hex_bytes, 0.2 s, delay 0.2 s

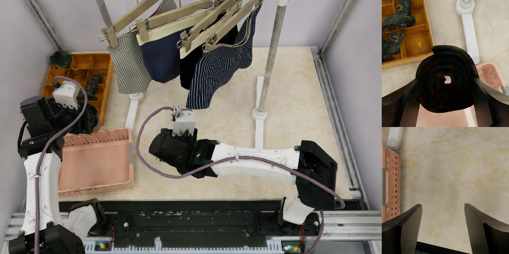R -82 796 371, -25 62 75, 96 23 13, 56. L -366 744 458, 17 52 84, 98 2 -21, 61. Camera 955, -3 87 48, 100 4 0

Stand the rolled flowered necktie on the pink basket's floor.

8008008008008008005857798B277C79D7DC83FC61
